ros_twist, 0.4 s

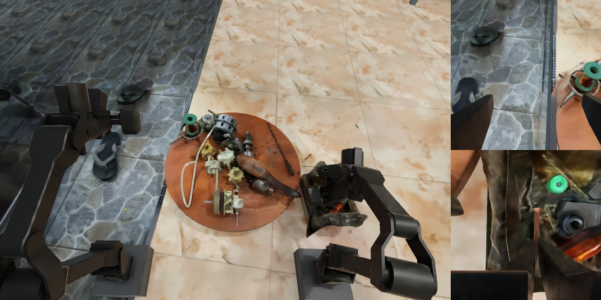R 225 -344 42, 20 3 -98, 15 -99 0, 1. L 352 313 295, 79 0 -62, 1 -100 1, 69. Camera -100 -8 823, 55 1 -84, 2 -100 0

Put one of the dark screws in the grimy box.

right_twist: {linear: {x: -0.003, y: -0.014, z: -0.047}, angular: {x: 0.01, y: 0.00, z: -0.01}}
right_gripper: {position: 0.000}
left_twist: {linear: {x: 0.000, y: 0.000, z: 0.000}, angular: {x: 0.00, y: 0.00, z: 0.00}}
left_gripper: {position: 0.070}
